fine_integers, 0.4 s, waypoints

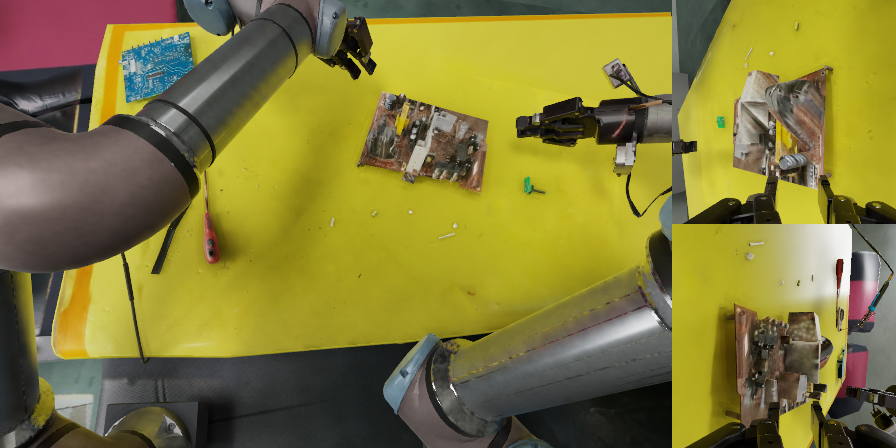R 553 -411 127, 23 85 -48, 4 49 87, 29. L 679 -113 134, -30 -65 -70, 29 64 -71, 35. Camera 199 -37 748, 27 -3 -96, -3 -100 2
55333,-41068,12705,2282,25514,14894,2857,67893,-11280,13404,-5887,-26863,11237,3549

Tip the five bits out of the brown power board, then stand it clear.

55424,-41310,13035,2284,25437,14771,2874,67861,-11338,13458,-5826,-26842,11303,3505
